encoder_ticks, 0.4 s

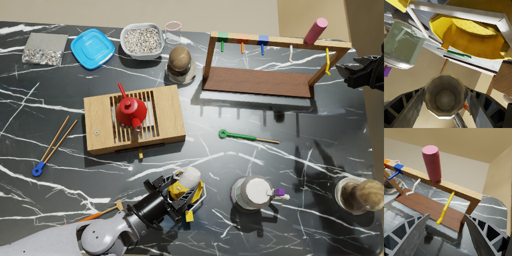R joints 34 -8 -42 -92 83 34 17, 522 -377 278, 66 27 -70, 38 -93 0, 49. L joints 79 -32 -8 -117 129 25 -13, 260 -17 104, 61 -77 -21, 65 63 -41, 52. Camera 164 3 854, 30 -3 -95, 3 -100 4
2432,1951,1565,1004,2994,2439,2240,49,2943,1684,1960,716,3519,2328,1901,52

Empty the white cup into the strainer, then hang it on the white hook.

2432,1951,1565,1004,2994,2439,2240,50,2850,1630,1930,672,3497,2133,1846,39
